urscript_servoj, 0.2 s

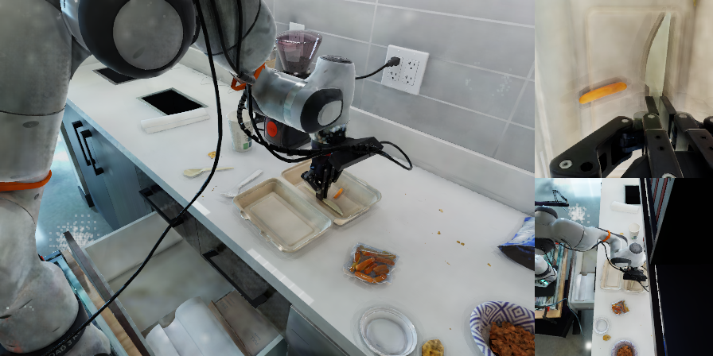R joints -21 27 15 -109 -10 135 -82, 626 -79 21, 0 -1 -100, -99 16 0, 10. Camera 32 -481 576, 57 58 -58, 71 -70 0
servoj([-0.3683, 0.4760, 0.2618, -1.8999, -0.1708, 2.3644, -1.4335])
rq_move(227)

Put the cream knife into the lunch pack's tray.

servoj([-0.3692, 0.4708, 0.2626, -1.9045, -0.1693, 2.3637, -1.4342])
rq_move(190)
